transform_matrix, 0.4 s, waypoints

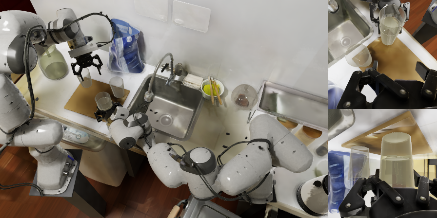R 291 278 94, 79 49 -38, -53 85 0, 74. L 399 347 180, -46 -27 -84, -49 87 -1, 89. Camera -428 -56 1222, 53 2 -85, 4 -100 0
right matrix: -0.321 -0.528 0.786 0.291 -0.198 0.849 0.490 0.278 -0.926 0.002 -0.377 0.094; gripper: 0.074
left matrix: -0.740 -0.486 -0.464 0.399 -0.407 0.874 -0.266 0.347 0.535 -0.008 -0.845 0.180; gripper: 0.089

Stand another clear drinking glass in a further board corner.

right matrix: -0.321 -0.528 0.786 0.291 -0.197 0.849 0.490 0.278 -0.926 0.003 -0.377 0.094; gripper: 0.033
left matrix: -0.783 -0.425 -0.454 0.337 -0.367 0.905 -0.215 0.300 0.502 -0.002 -0.865 0.187
